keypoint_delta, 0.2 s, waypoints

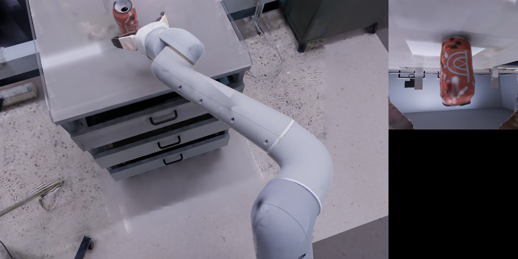R -160 738 599, -47 51 72, -84 0 -54, 148. Camera 829, 0 93 36, 100 0 0

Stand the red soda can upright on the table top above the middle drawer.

R547475481514499511486500492
